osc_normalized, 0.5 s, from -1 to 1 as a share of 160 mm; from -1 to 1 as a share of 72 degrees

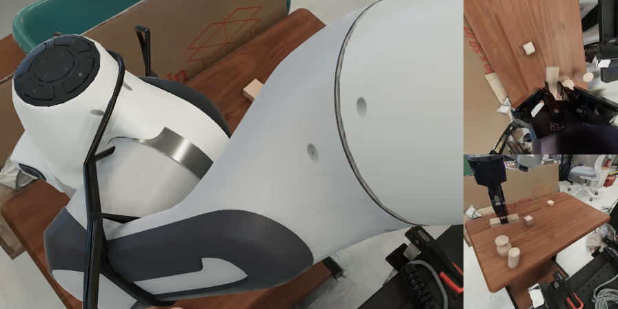R 559 210 101, 0 -4 -100, -97 23 -1, 28. Camera 259 283 822, 38 -28 -88, -60 -80 0

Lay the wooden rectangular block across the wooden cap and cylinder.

[-0.240, 0.095, 0.001, -0.007, 0.008, -0.500, 1.00]
